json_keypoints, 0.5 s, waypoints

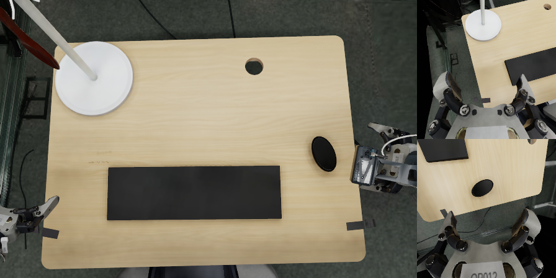R 409 -353 155, 30 39 -87, 95 -18 24, 126. L 349 346 176, 77 -21 -60, -25 -97 3, 126. Camera 313 -27 873, 19 1 -98, -1 -100 -1
{"right": {"points": [373.6, -399.4, 259.7, 339.3, -340.2, 137.0, 478.7, -366.1, 172.7]}, "left": {"points": [256.4, 371.9, 247.7, 331.4, 275.5, 178.1, 367.3, 417.2, 174.2]}}

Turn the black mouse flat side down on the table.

{"right": {"points": [427.7, -317.2, 209.0, 359.6, -334.1, 87.2, 499.9, -293.0, 90.9]}}
